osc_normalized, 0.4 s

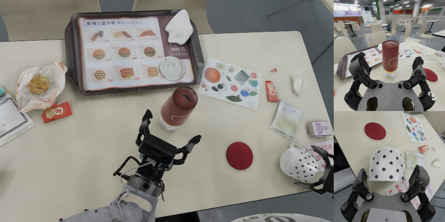R 220 -373 52, 55 67 -50, 83 -46 30, 120. L 337 52 210, 86 -50 6, -50 -87 1, 120. Camera 181 200 838, 27 -20 -94, -10 -98 18

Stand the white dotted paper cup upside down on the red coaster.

[-0.028, -0.041, 0.027, 0.001, 0.001, -0.002, -1.00, 0.000, 0.000, 0.000, 0.000, 0.000, 0.000, -1.00]
